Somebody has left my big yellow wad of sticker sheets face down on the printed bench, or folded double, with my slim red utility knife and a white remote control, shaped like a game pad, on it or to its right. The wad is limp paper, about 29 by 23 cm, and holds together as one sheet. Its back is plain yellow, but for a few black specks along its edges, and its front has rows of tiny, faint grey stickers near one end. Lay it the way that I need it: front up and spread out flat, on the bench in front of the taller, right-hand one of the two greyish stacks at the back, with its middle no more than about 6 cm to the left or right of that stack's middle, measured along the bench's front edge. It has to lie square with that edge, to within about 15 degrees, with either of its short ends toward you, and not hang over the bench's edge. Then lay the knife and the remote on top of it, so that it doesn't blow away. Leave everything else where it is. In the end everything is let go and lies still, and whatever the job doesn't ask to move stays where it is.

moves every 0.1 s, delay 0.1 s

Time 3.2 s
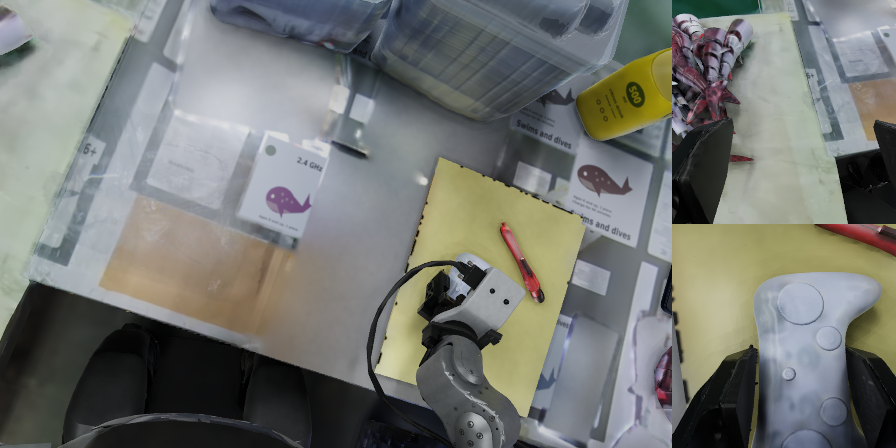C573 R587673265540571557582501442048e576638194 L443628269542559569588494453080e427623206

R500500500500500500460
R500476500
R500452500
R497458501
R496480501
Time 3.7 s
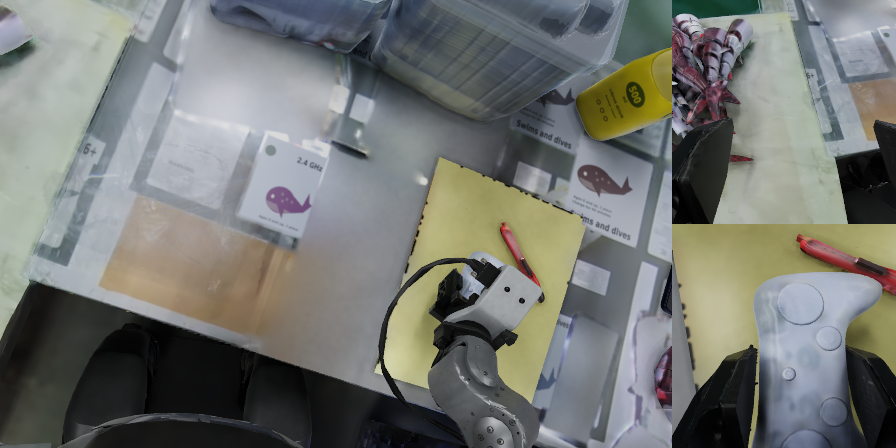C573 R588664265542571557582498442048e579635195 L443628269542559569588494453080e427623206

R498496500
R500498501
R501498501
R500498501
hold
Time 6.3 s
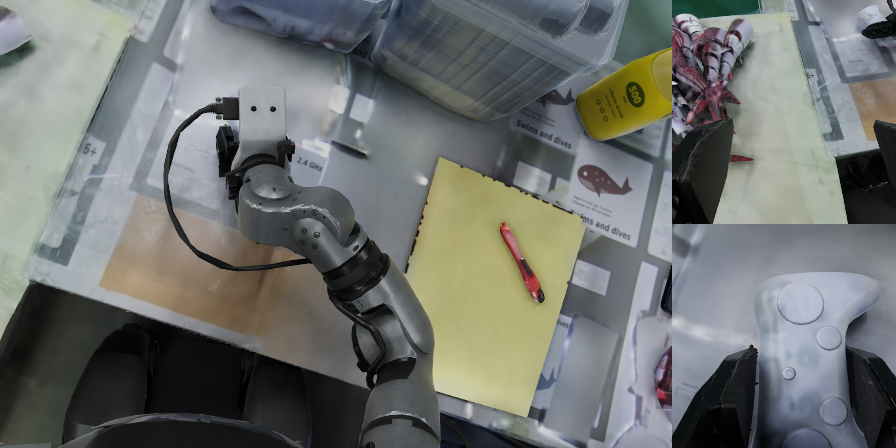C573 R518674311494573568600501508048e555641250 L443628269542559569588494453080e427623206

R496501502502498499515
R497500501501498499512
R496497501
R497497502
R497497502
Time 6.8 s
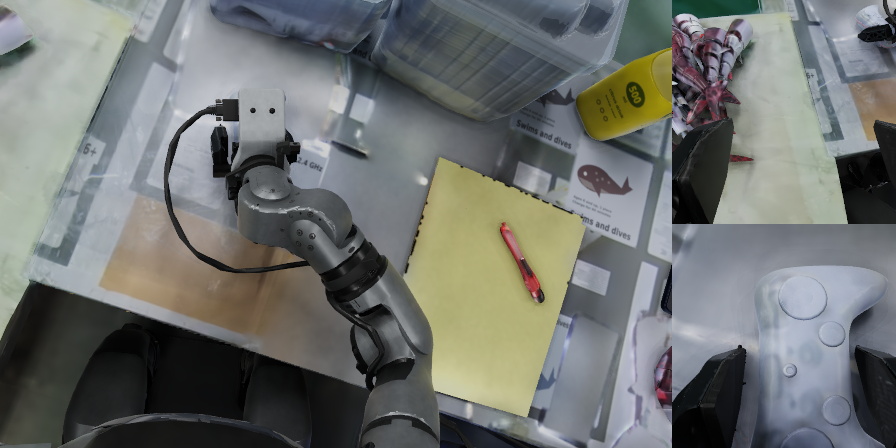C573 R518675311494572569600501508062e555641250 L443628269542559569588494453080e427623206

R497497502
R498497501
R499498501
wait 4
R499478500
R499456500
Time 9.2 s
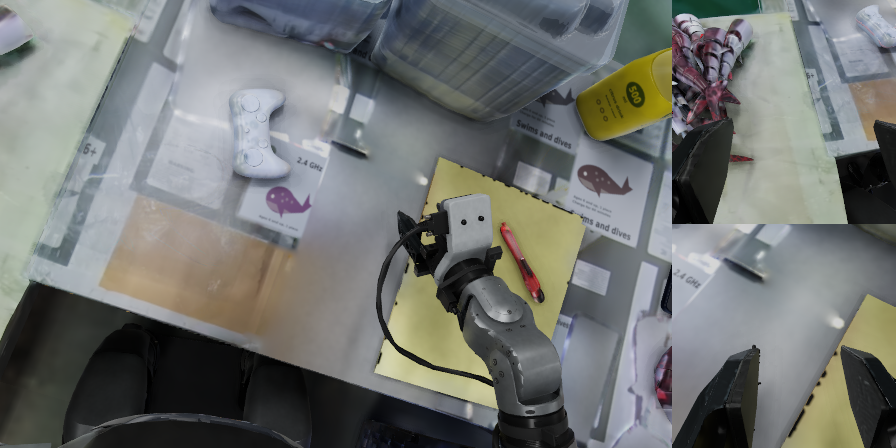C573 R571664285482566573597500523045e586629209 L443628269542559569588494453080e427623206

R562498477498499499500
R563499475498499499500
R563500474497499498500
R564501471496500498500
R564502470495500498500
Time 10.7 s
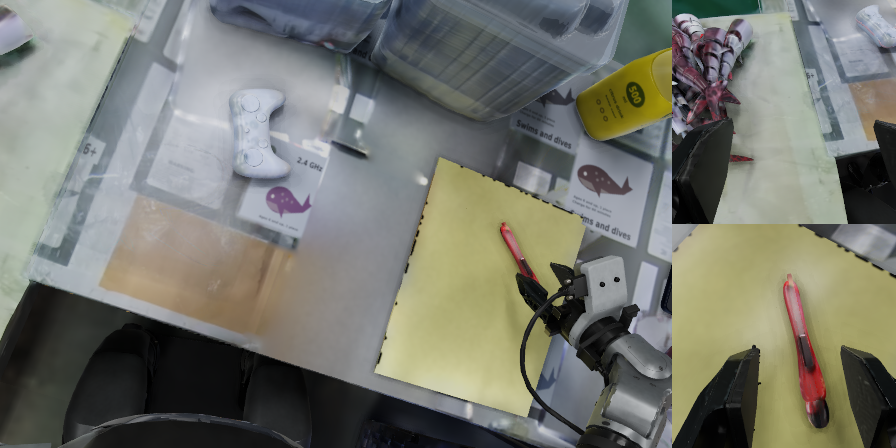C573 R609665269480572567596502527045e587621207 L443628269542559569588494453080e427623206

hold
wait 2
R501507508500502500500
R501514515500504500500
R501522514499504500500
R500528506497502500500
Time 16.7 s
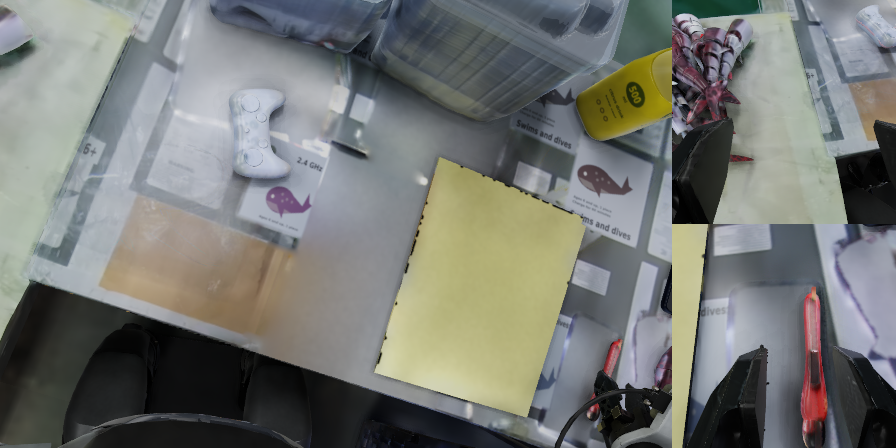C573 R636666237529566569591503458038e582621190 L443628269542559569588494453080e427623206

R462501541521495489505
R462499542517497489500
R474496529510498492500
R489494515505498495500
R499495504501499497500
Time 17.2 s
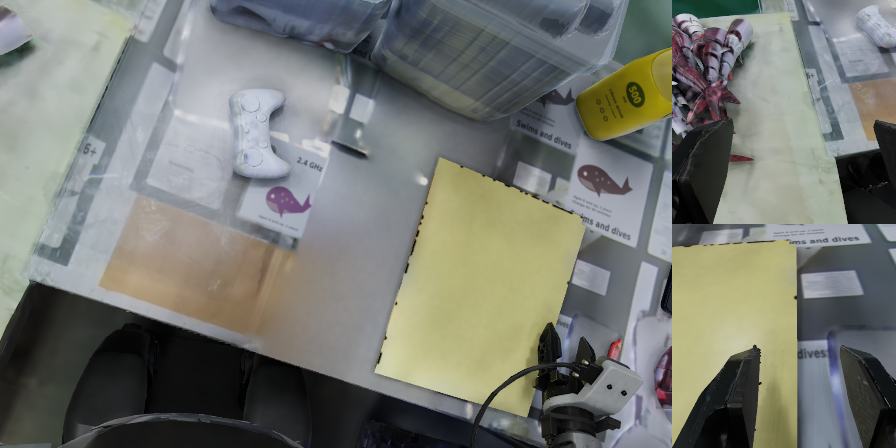C573 R622668251531545584593503464045e574631184 L443628269542559569588494453080e427623206

R500497501
R501497500
R500497500
R501498499
R501498500
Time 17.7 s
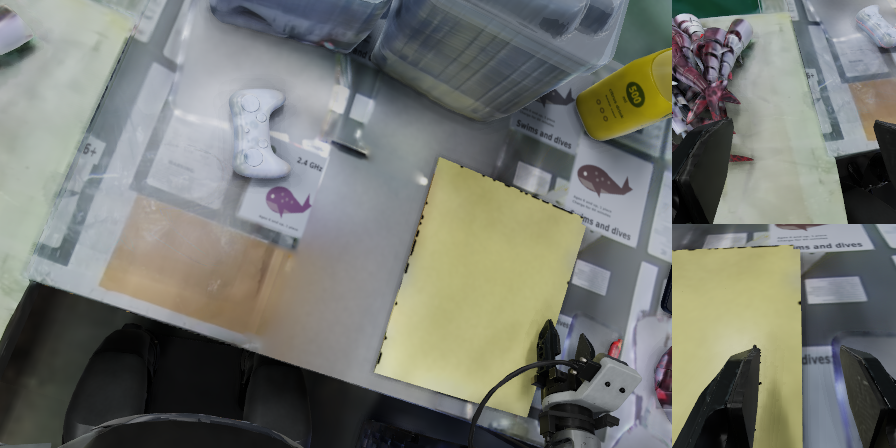C573 R621668252531544584593503464045e574631184 L443628269542559569588494453080e427623206

R501498500
hold
hold
hold
hold
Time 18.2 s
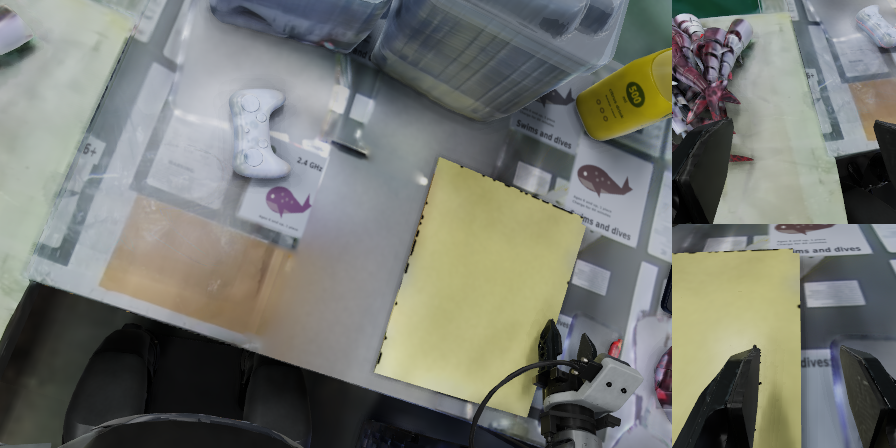C573 R621667252531543585593502464045e574632184 L443628269542559569588494453080e427623206

R504510506500501500490
R507519513500501500490
R506524510500500501494
R502523501
R499517497
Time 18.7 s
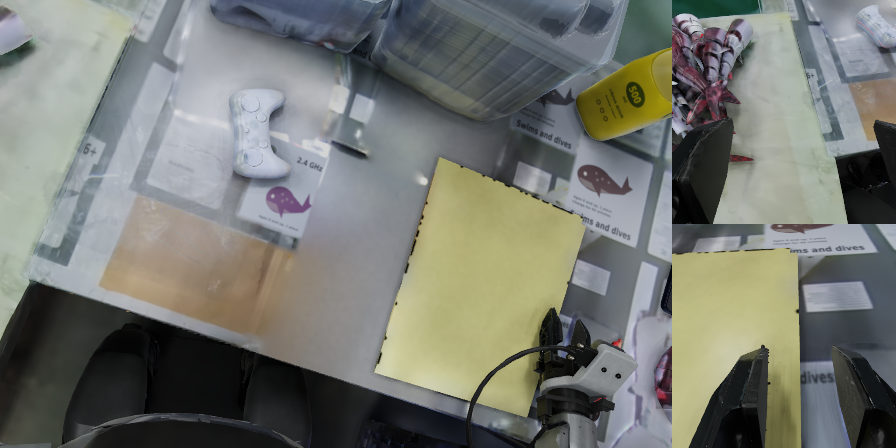C573 R624672255532542585593503463035e575635188 L443628269542559569588494453080e427623206

R498511499
R498505501499499500465
R498505501499499500465
R498504501499500501480
R498504500499500501491
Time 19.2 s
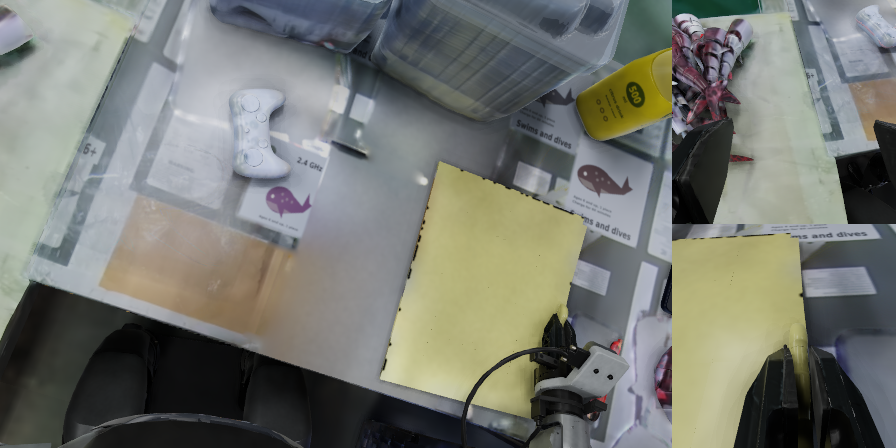C573 R624674255532541585593502464009e575637189 L443628269542559569588494453080e427623206

R498504500499500501491
R498504500498500501491
R498481500
R498458500
R498461502
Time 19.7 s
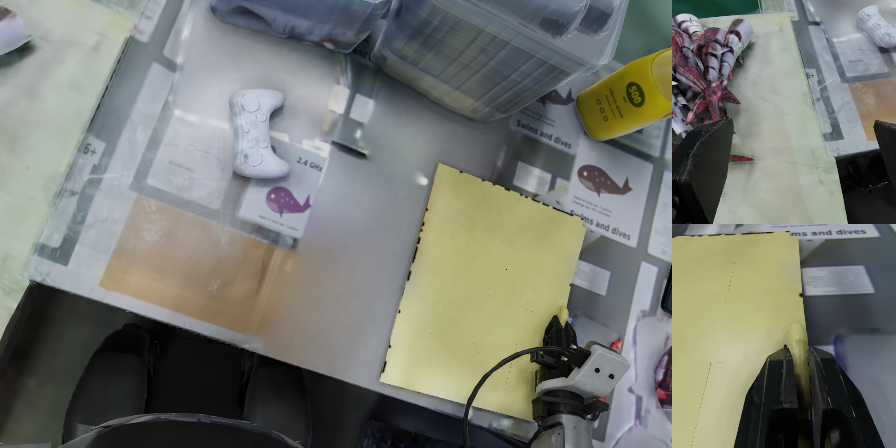C573 R623672253532545583593501463009e575635188 L443628269542559569588494453080e427623206

R499473509505499500491
R501488506504500500491
R503493503
R503493502
R503493503
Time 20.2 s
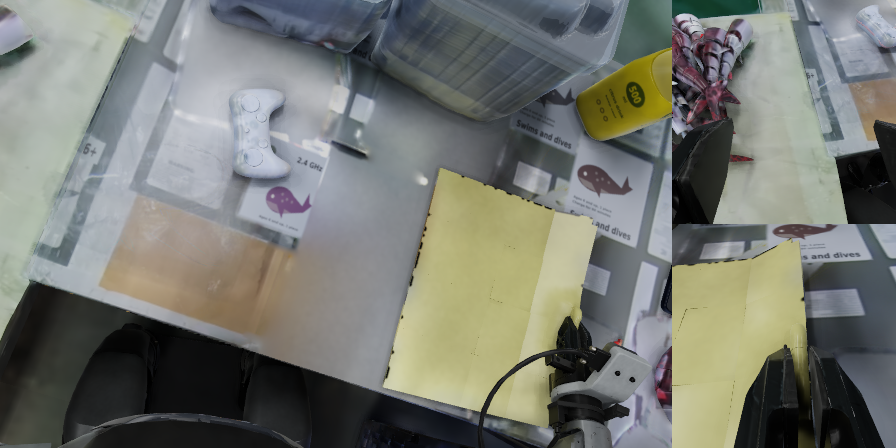C573 R623665254532545583593502464009e576630185 L443628269542559569588494453080e427623206

R502494502
R501497501
R501498501
hold
hold
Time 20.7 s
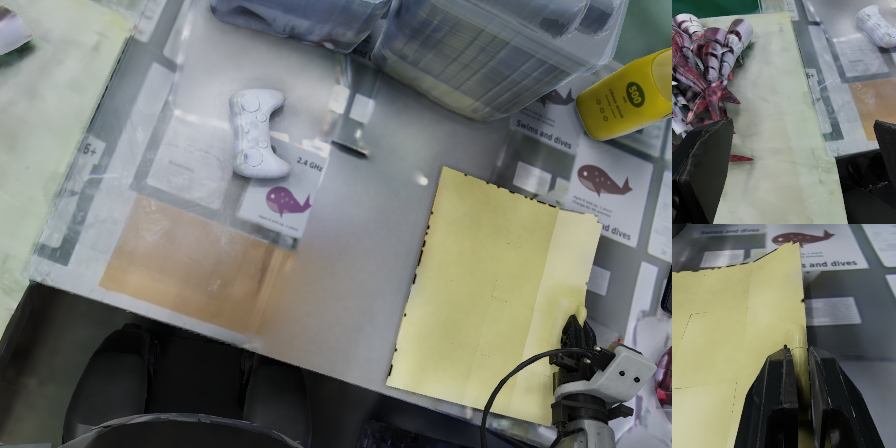C573 R623664255532544584593502464009e576629185 L443628269542559569588494453080e427623206

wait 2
R490482507500496499491
R479465514501492499491
R469453520501488499491
R467450522502488499491
R469448521502489499491
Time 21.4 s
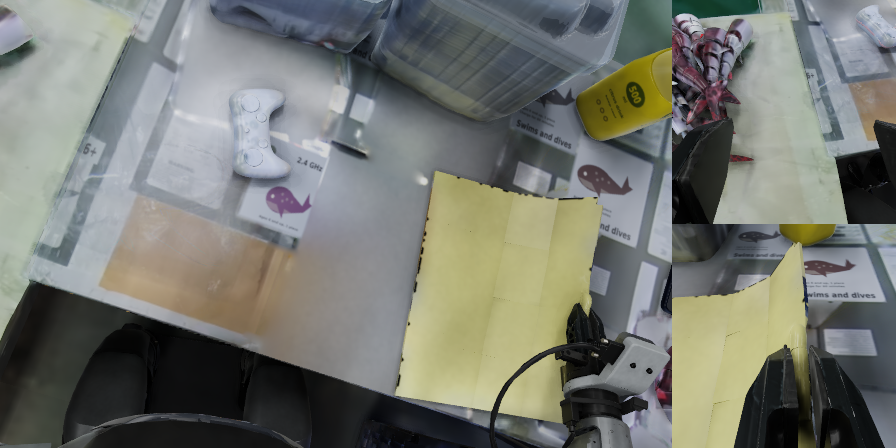C573 R617652259525543587596500473009e578623183 L443628269542559569588494453080e427623206

R472446519502489499491
R475444516501489497491
R478443514501490495491
R480442512502490494491
R483441511502491494491
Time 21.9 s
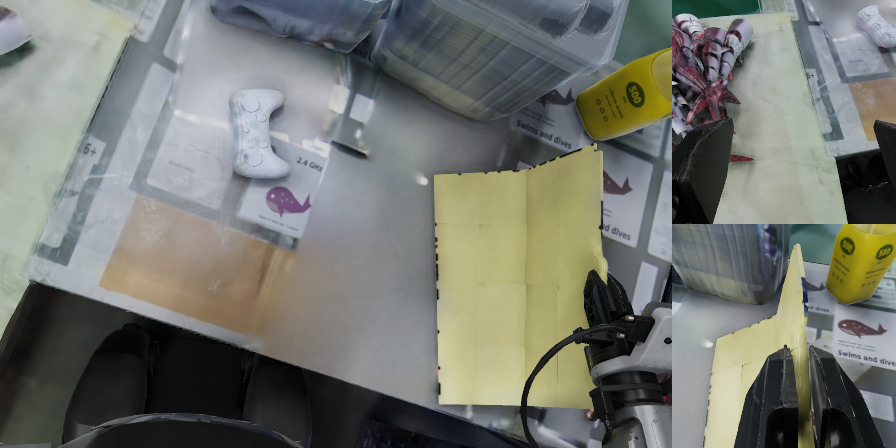C573 R605629267511541590599495490009e580611185 L443628269542559569588494453080e427623206

R485440509502491495491
R487439508502492495491
R484475506502498501491
R480511506502504507491
R471537507501506512491
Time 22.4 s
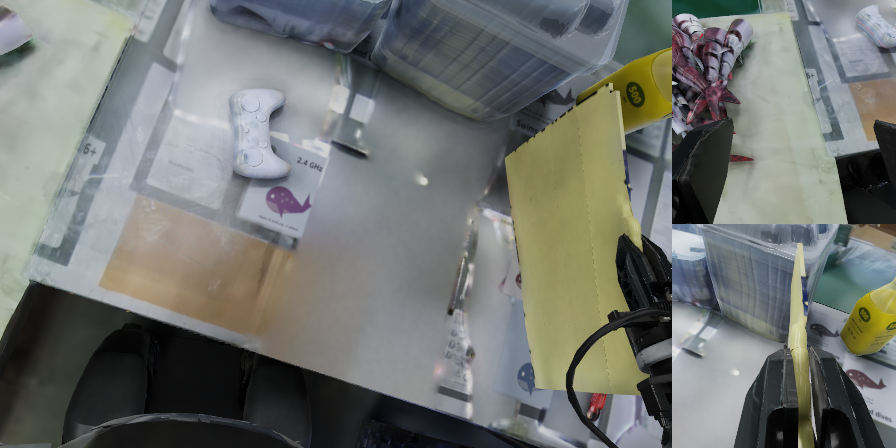C573 R595609272502539592599488503009e583604190 L443628269542559569588494453080e427623206

R465546510499505514491
R459545513499503515491
R455545514500502515491
R453546514499502516491
R454545514500502516491
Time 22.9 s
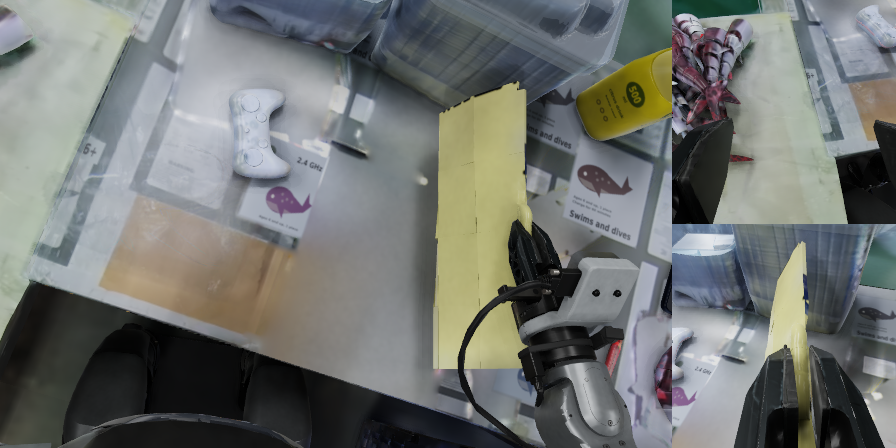C573 R578626278498538593600507499009e583612191 L443628269542559569588494453080e427623206

R455547514498506513491
R456549513497509510491
R456553510495513506491
R457558508493516503491e491566553
R456562505490515501491e473575549
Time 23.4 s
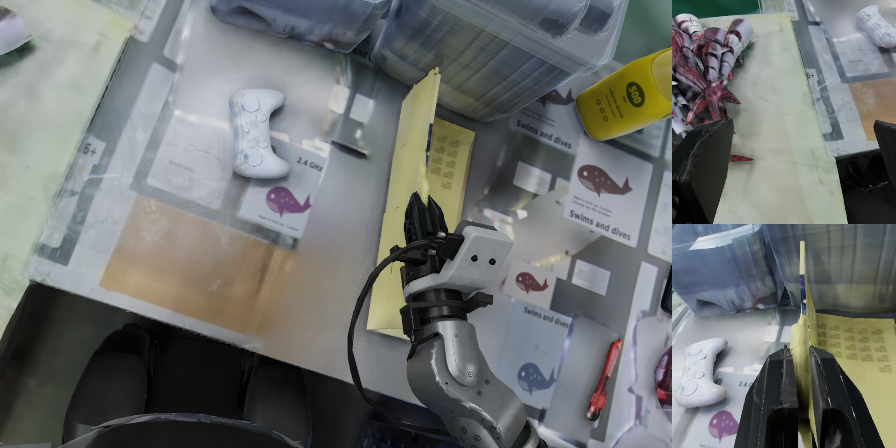C573 R558641286504535594596523487009e585624205 L443628269542559569588494453080e427623206

R457562503488514498491
R466556501490510490491
R471545503494504483491
R477539504496501480491
R475541503494499481491
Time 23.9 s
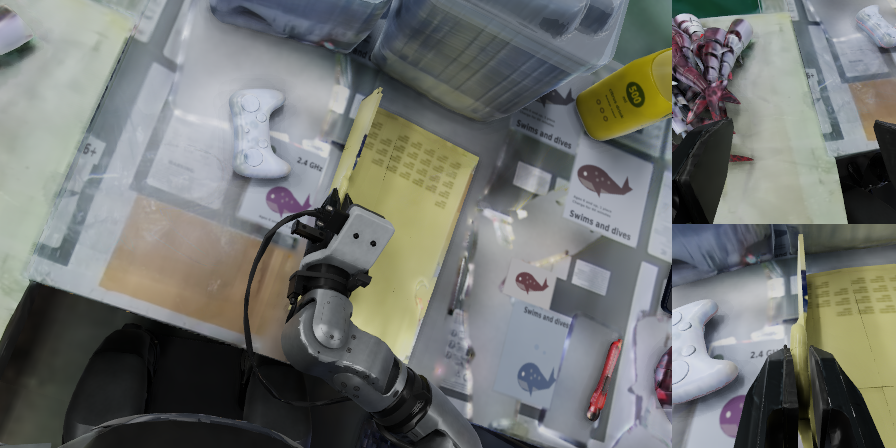C573 R544661291525540588593517466009e571649220 L443628269542559569588494453080e427623206

R481537497491497486491e475515500
R490536490489497490491e486510493
R503531485488500490491
R498509493497499496491
R489493502503496501491
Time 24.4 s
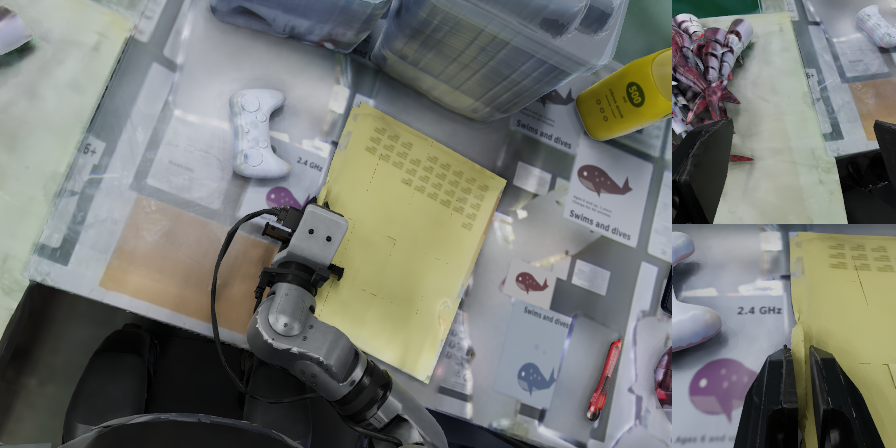C573 R541673290532545584594499465009e564653221 L443628269542559569588494453080e427623206

R489494502502496501491
R491496501502497501491
R494498500
R497499500
hold
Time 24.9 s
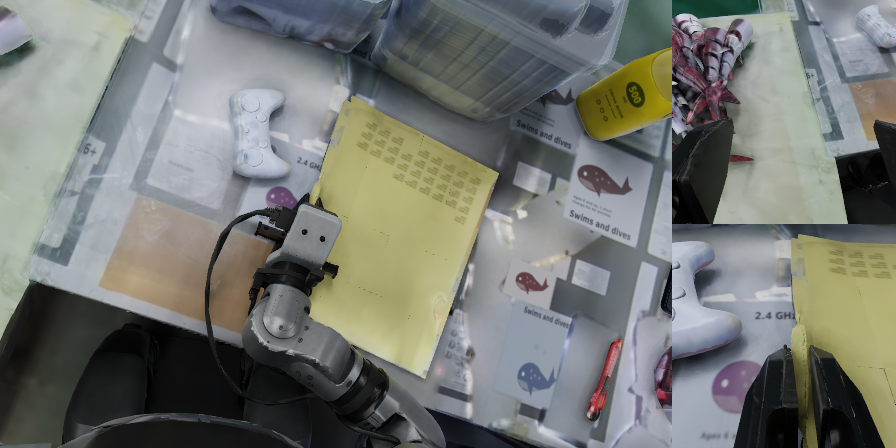C573 R538672290529543586595500468009e563654222 L443628269542559569588494453080e427623206

hold
hold
R500500500500500500522
R500500500500500500522
R500500500500500500516
hold
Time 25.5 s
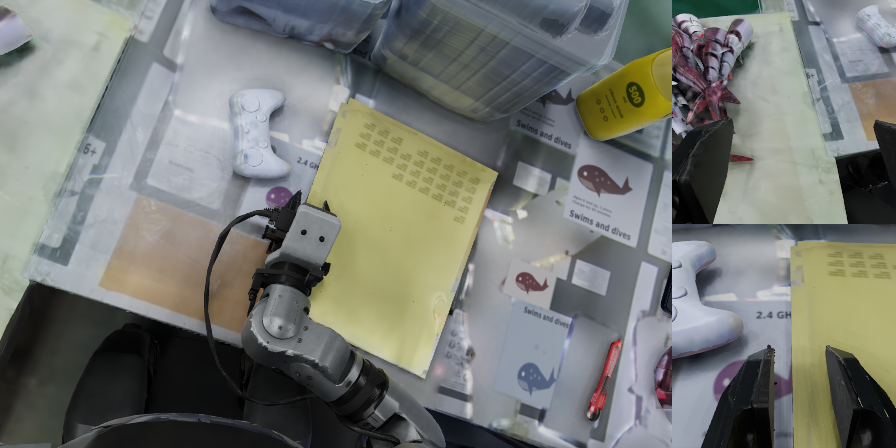C573 R538672290529543586595500468029e563654222 L443628269542559569588494453080e427623206

hold
hold
hold
R498484504
R496469508
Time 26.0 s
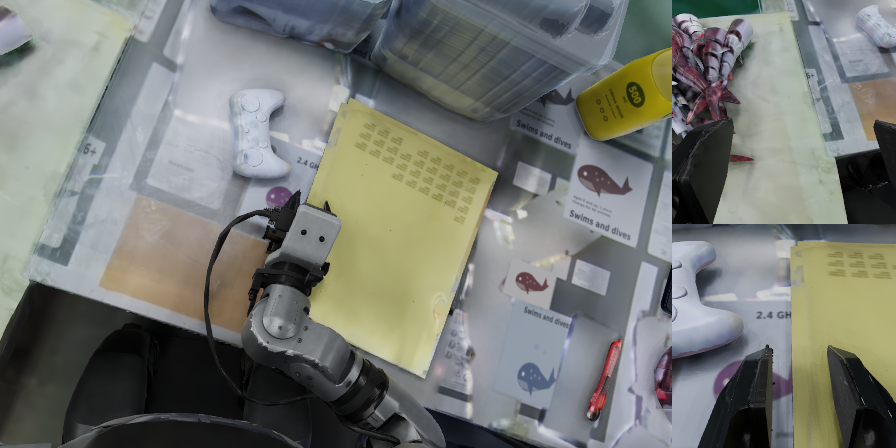C573 R538671290529542586595500468030e563653223 L443628269542559569588494453080e427623206

R488473520493493500523
R482487529486486500523e490491536
R475500533479481501529e486487542
R473506533475480502518
R467507524469478503509
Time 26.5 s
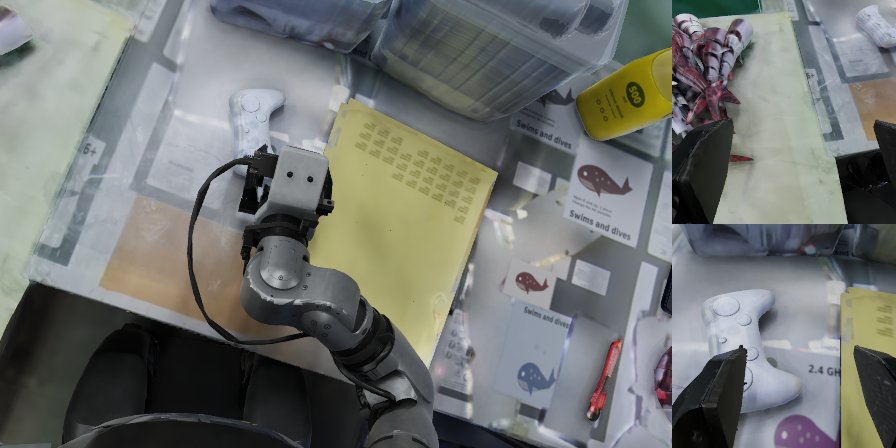C573 R528661302514553584599497485064e558649238 L443628269542559569588494453080e427623206

R462509513463477504500
R475509502472485504500
R491508497485494503500
R501505497495500502500
hold
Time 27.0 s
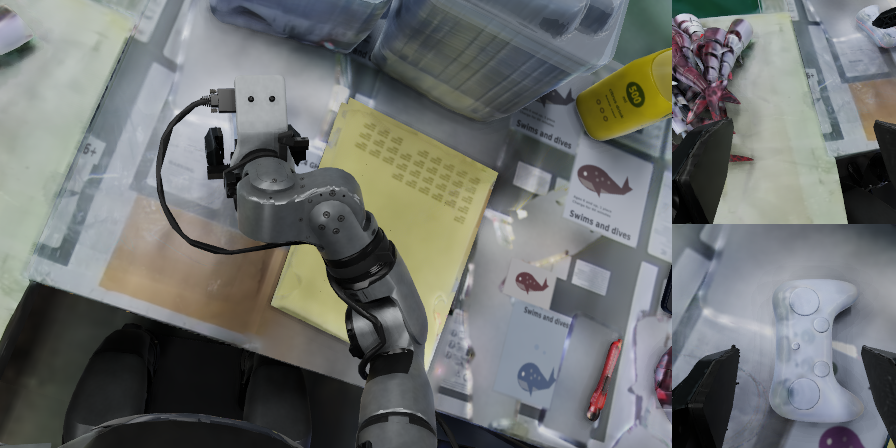C573 R517663307495578562600498510069e553638253 L443628269542559569588494453080e427623206

hold
hold
hold
hold
hold
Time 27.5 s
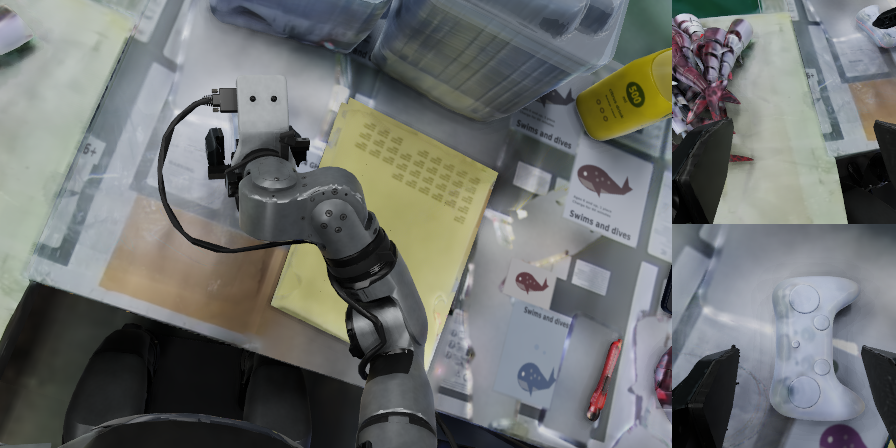C573 R517663306495579561600500509069e553638253 L443628269542559569588494453080e427623206

hold
R502510507
R504521514
R505528515
R504530511
R501524506
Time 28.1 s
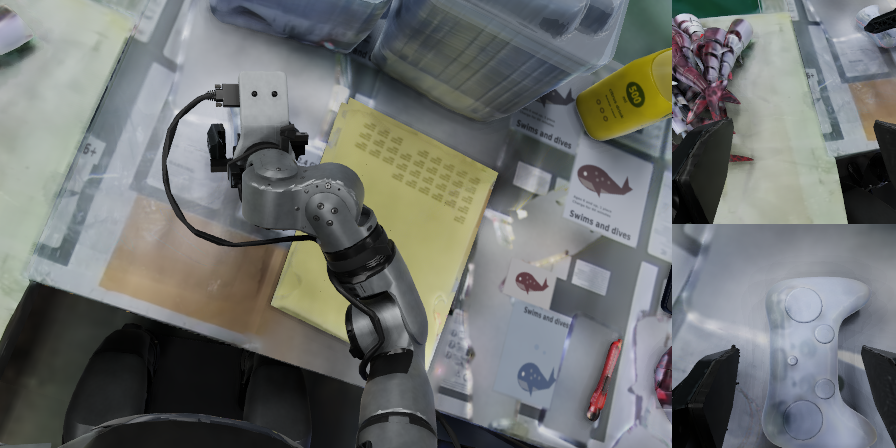C573 R518670310493579560600501509069e553638253 L443628269542559569588494453080e427623206

R500519502
R500510500500500499460
R500505500500500499460
R500502499500499500460
R500502499500499500460
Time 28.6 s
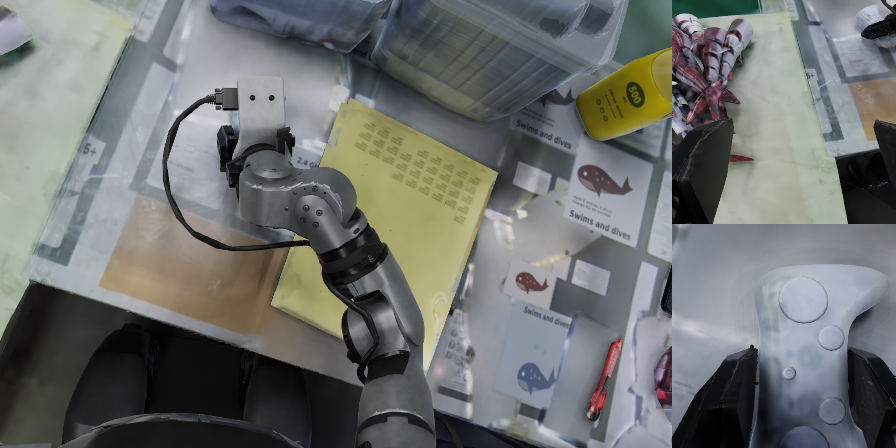C573 R518675311494579560600500509048e552639252 L443628269542559569588494453080e427623206

R500502499500499499460
R500502499500500499460
R500478499
R500454499
R497458500
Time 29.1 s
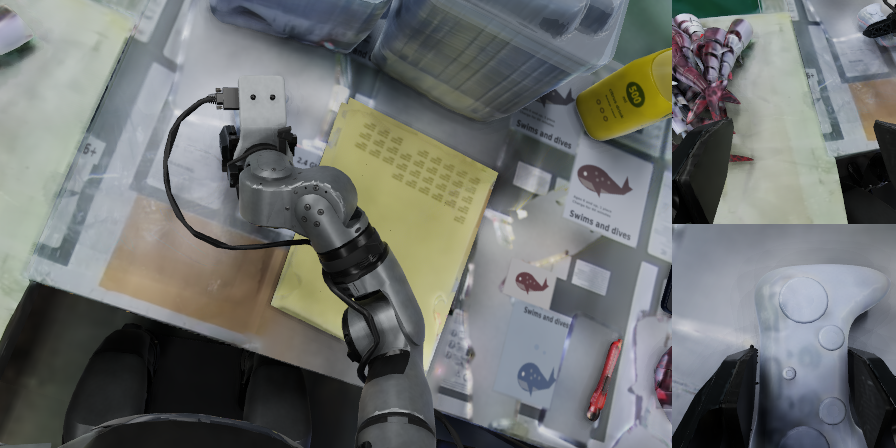C573 R519672311496580560600498509048e552639253 L443628269542559569588494453080e427623206

R497477500e495496504
R500494500e496502500
R500496501
R503497502
R501498501
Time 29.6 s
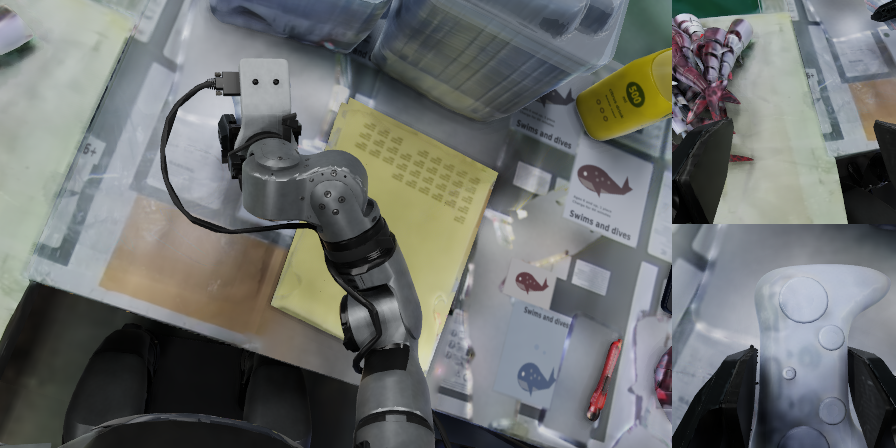C573 R518664311494580560600500510048e551637255 L443628269542559569588494453080e427623206

R500498501
hold
hold
hold
R518500492500495500490
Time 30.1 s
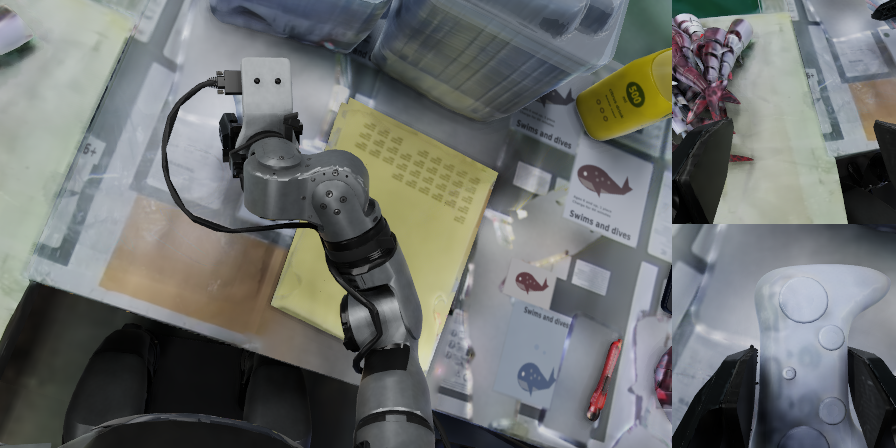C573 R518663311494579560600500509048e552637254 L443628269542559569588494453080e427623206

R537500483500491500490
R547499477500488500490
R542497475500486502490
R542497476500486502490
R545497476500486502490
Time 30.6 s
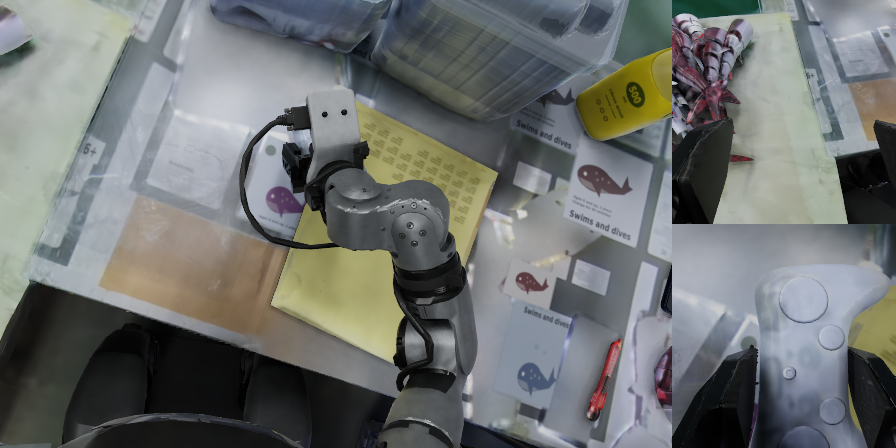C573 R537664303488580559598499521048e567636246 L443628269542559569588494453080e427623206

R547497478501487501490
R549497478501488501490
R544501482502489501490
R539503486502490501490
R523516492502493501490
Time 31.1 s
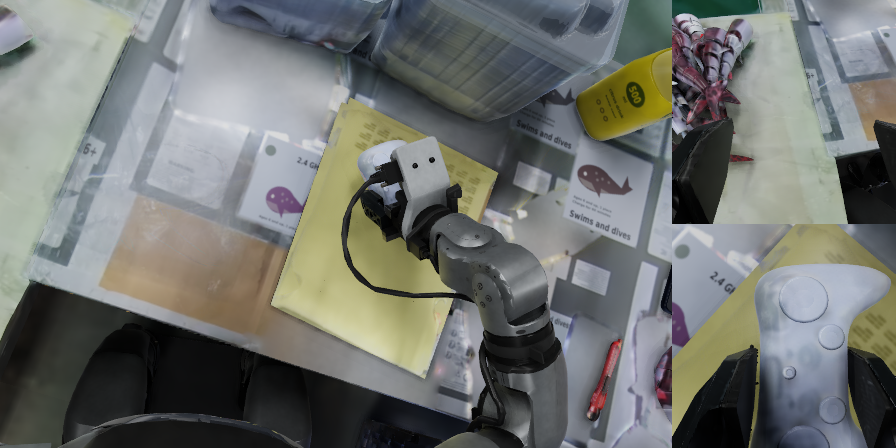C573 R559665292476581554592501538048e583628230 L443628269542559569588494453080e427623206

R514527497502497500490
R507525501
R507517502
R507508501500502499516
R507504500500502500516
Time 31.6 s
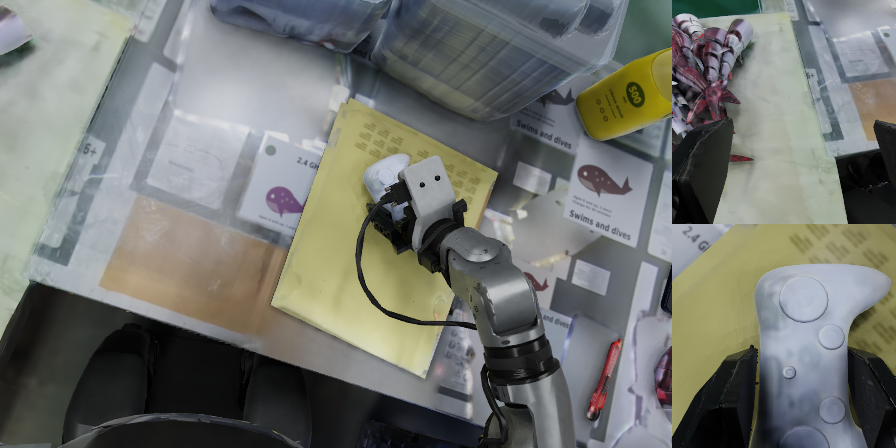C573 R562673291472579555590502544049e585629225 L443628269542559569588494453080e427623206

R507503499499502500513
R506502499
R506502499
R505501499
R505501499
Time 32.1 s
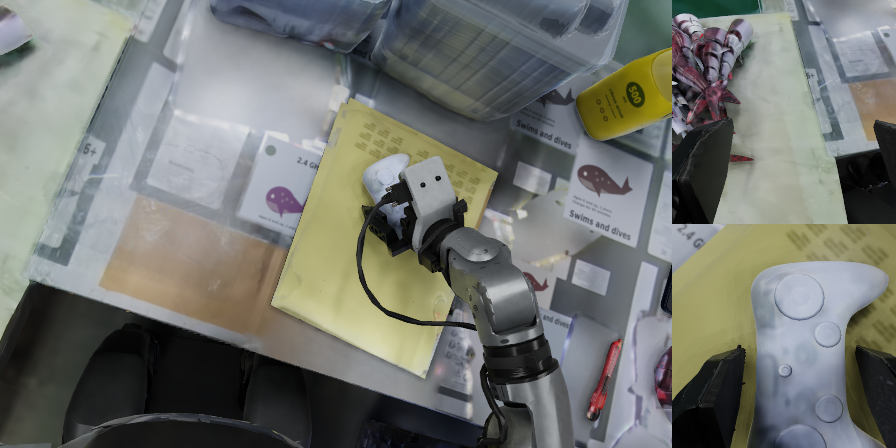C573 R562674291472579555590502543063e585629225 L443628269542559569588494453080e427623206

R504501500
R503500500
R502500500
hold
hold
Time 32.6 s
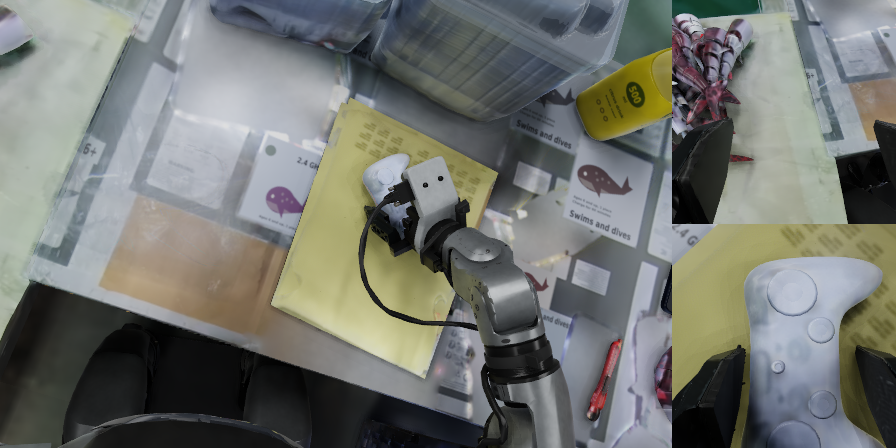C573 R563674291473579554591502542063e585628225 L443628269542559569588494453080e427623206

hold
hold
R500477500
R500455500
R502447495501501501500
R505453490502502503500
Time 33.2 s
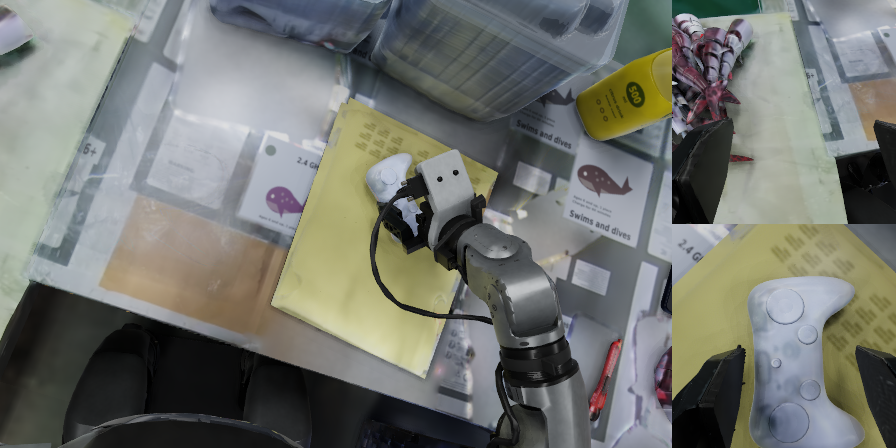C573 R565665291475580555591500541063e586624224 L443628269542559569588494453080e427623206

R521474479504507504494
R533491471506511506494
R540496469510514507492
R542489477514514506495e493508451
R546486479516514503492e489513457
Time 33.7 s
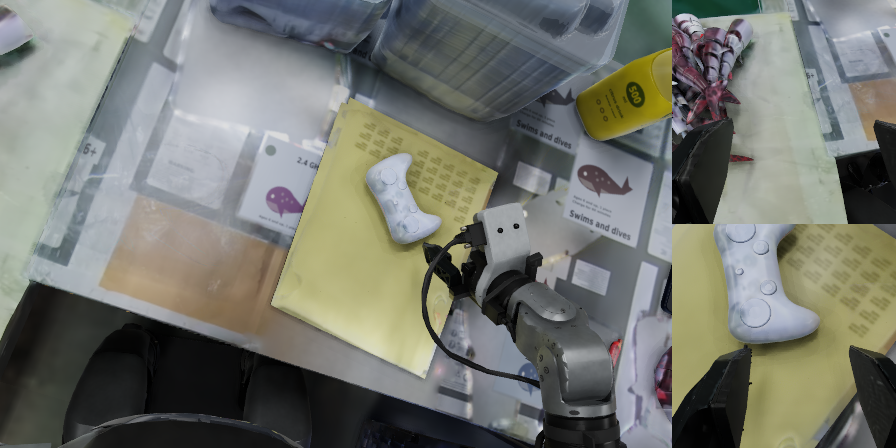C573 R579662276479579558597507525054e588618208 L443628269542559569588494453080e427623206

R551490475514515502494
R554495469510515501493
R553497468508515501500
R553501465502516499500
R552503462497517498500
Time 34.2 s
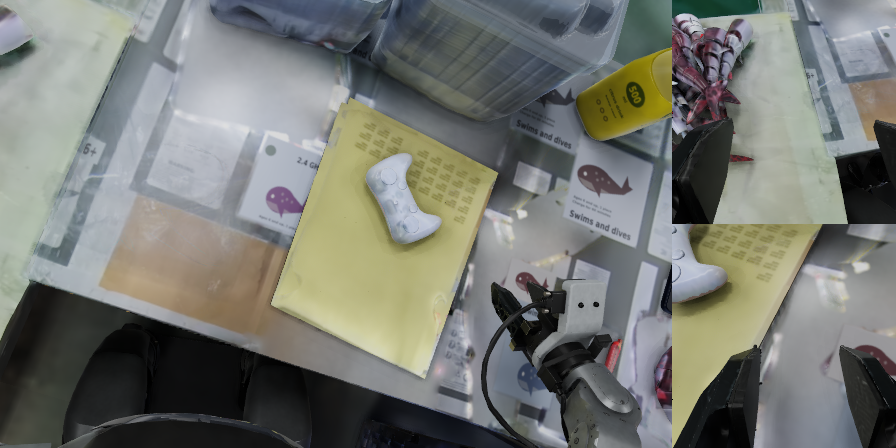C573 R598661264490569572599510504044e583622192 L443628269542559569588494453080e427623206

R552504461494517497500
R552505459493517498500
R553506458493517498500
R553506456492518498500
R553508454492518498500
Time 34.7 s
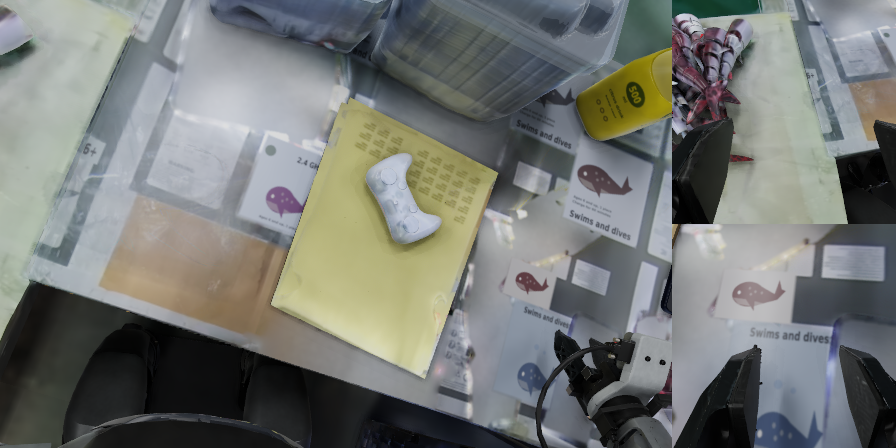C573 R623663247512574566597506476044e583620191 L443628269542559569588494453080e427623206

R551509454491518498500
R533509466493512499500
R514508477494506500500
R502506488496501501500
R500503494
